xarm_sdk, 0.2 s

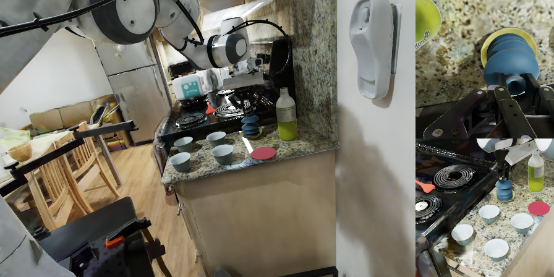R 729 310 106, 7 9 -99, -75 66 0, 27. Camera 229 -386 393, 36 85 -38, 85 -47 -23
arm.set_servo_cartesian([729.1, 310.2, 106.1, 179.8, 6.7, -131.3])
arm.set_gripper_position(261)

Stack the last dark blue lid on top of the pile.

arm.set_servo_cartesian([726.9, 312.7, 107.2, 179.7, 6.3, -130.5])
arm.set_gripper_position(3)
